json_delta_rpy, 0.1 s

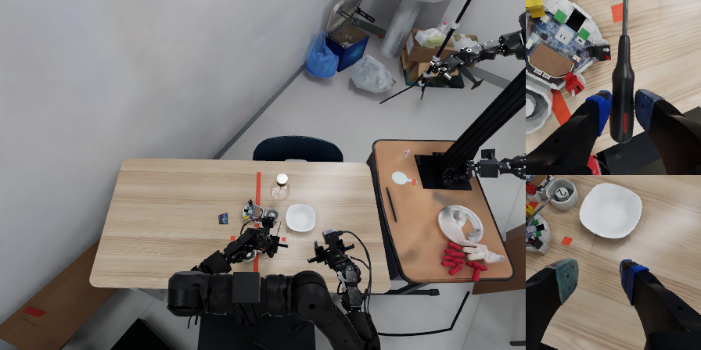R 228 -244 192, 72 25 -65, 33 -94 0, 33. L 234 -73 99, 13 -34 -93, -24 -92 31, 20. Camera -127 -34 1291, 49 1 -87, 2 -100 1

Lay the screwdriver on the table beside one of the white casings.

{"right": {"grip": 0.35}, "left": {"position": {"x": -2.8, "y": -8.5, "z": -5.4}, "rotation": {"roll": -0.4, "pitch": -0.2, "yaw": 0.0}, "grip": 0.00}}
